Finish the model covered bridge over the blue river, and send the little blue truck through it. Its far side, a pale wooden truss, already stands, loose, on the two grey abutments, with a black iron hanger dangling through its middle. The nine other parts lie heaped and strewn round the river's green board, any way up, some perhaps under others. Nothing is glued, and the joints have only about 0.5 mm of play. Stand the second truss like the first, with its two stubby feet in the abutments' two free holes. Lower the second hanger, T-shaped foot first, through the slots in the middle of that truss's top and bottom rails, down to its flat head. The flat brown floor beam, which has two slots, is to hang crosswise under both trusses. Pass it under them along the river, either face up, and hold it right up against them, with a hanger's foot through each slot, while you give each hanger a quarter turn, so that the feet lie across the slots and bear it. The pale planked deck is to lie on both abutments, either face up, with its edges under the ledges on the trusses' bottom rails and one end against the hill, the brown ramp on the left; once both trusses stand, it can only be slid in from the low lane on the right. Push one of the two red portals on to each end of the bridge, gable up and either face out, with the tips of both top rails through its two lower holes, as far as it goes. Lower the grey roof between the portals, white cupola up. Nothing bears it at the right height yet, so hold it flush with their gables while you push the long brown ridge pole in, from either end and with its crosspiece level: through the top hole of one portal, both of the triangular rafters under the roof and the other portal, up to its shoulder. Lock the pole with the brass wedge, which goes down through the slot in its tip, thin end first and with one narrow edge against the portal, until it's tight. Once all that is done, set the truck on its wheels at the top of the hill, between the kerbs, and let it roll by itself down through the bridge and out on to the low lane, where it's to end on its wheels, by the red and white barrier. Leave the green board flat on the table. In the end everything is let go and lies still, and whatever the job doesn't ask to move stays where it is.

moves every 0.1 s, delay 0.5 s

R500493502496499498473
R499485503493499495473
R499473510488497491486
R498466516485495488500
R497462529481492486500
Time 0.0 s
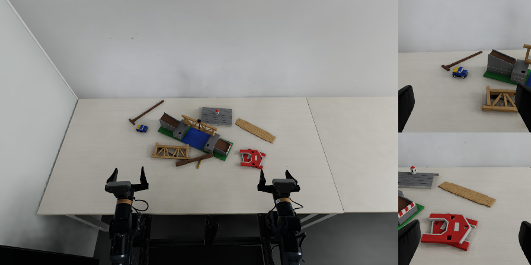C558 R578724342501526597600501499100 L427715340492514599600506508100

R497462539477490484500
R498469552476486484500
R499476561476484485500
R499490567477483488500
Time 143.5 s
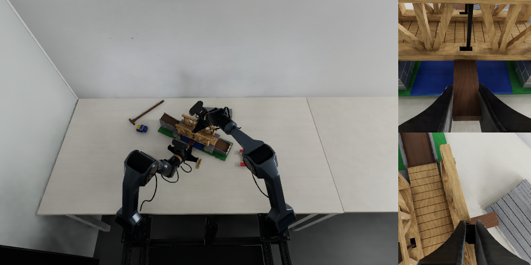C558 R498736415467580549571487569009 L486757391538548579590502456023

R500507496494536512500
R500507496494536512500
R501507496495536512500
R501507496496536512500
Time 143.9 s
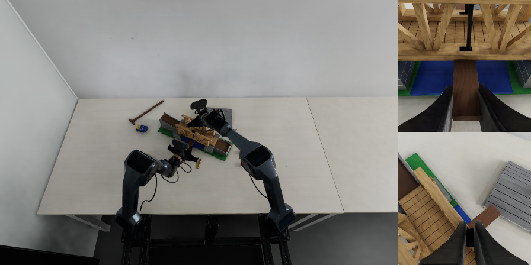C558 R497734417476579557593503536008 L486757391538548579590502456023

R501507496497524507500
R501507495498513503500
R500508495498505499500
R500508496498502498500
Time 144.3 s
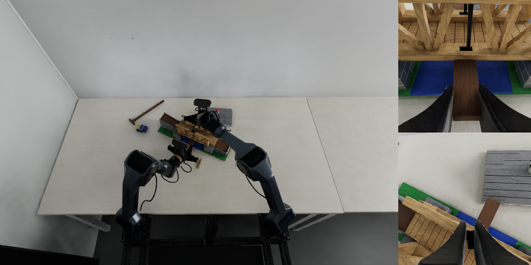C558 R497733417486579560599517501008 L486757391538548579590502456023

R500507496499501498515
R500507495499501498515
R500507496499501498507
R501506497
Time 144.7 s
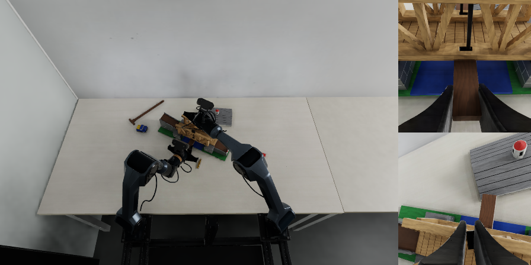C558 R497733417495579561592527471008 L485757391538548579590502456023

R502505498
R502502499
R502495500
R501489500
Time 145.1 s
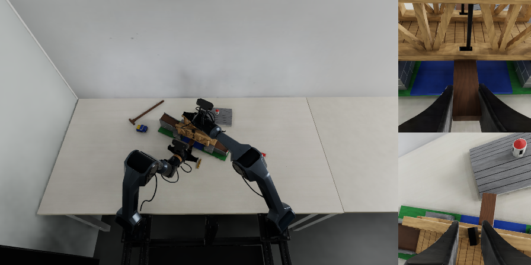C558 R497734417496579561592527470022 L485757391538548579590502456023

R501484501
R500480502
R499484501
R499489501
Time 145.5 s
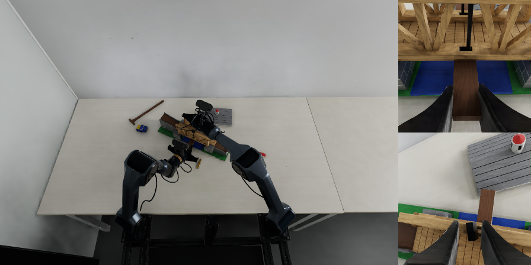C558 R497735416498580560592525470023 L485757391538548579590502456023

R499492501
R499492501
R499492502
R499492501
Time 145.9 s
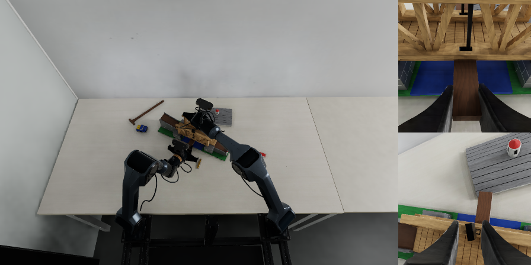C558 R497732416499580560592524469023 L485757391538548579590502456023

R499493501
R500494502
R501496502
R501497501
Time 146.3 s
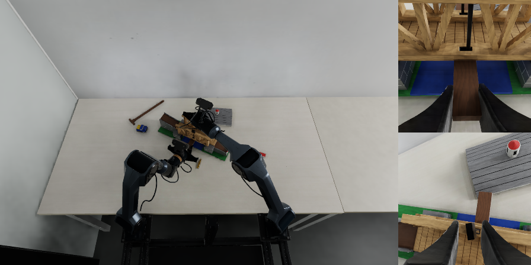C558 R497732416499580560592524470023 L485757391538548579590502456023

hold
hold
hold
hold
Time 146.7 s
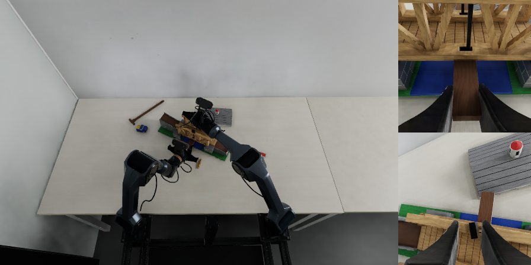C558 R497731416498580560592525470023 L485757391538548579590502456023

R500499499499497499500
R499496499498494498500
R498496497496487496500
R497496495494482494500
R495497493494474492500
R494497491494468491500
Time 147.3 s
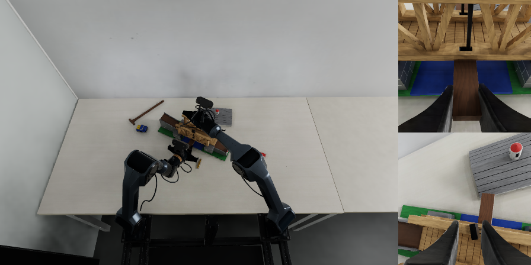C558 R497730416498580560592525470023 L485757391538548579590502456023

R492498489494463492500
R491497488495461493500
R490498486497460494500
R490499483498458495500
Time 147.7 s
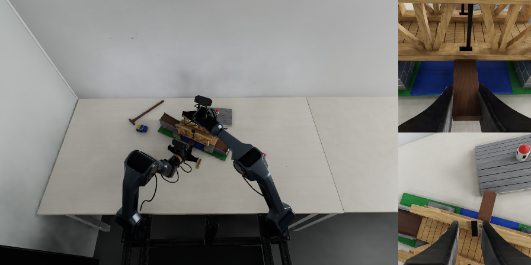C558 R496729415492583555597520484023 L485757391538548579590502456023

R490501481499458497500
R491504479498457498500
R492505479499460499500
R492505479500463500500
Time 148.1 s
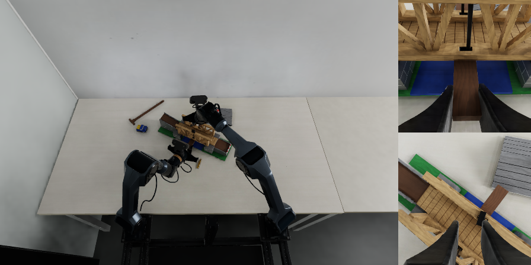C558 R494728411479588543597512522023 L485757391538548579590502456023

R493506483501470502500
R494506485501475503500
R496510489501483502500
R497512493501490502500
